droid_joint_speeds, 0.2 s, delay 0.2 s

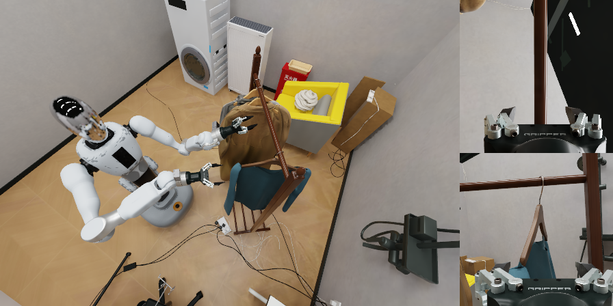R joints 32 71 -56 93 91 -2 34, 649 214 1239, 75 66 0, 66 -75 -7, 93. L joints 14 -71 -34 -97 -76 -23 -32, 655 506 1379, 70 58 42, -32 -27 91, 74. Camera 877 -83 2074, -27 43 -86, 84 54 0

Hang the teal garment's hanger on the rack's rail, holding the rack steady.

done
